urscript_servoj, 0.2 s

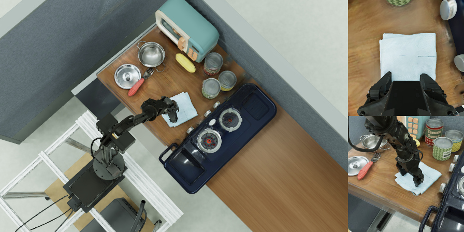R joints 0 9 42 -4 24 24, 282 -6 21, 21 -8 -97, -35 -94 0, 50. Camera 84 -199 1477, 13 12 -98, 71 -71 1
servoj([-0.0040, 0.1634, 0.7405, -0.0685, 0.4256, 0.4249])
rq_move(1)

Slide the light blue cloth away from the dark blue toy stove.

servoj([-0.0212, 0.1509, 0.7626, -0.0387, 0.4084, 0.3817])
rq_move(0)
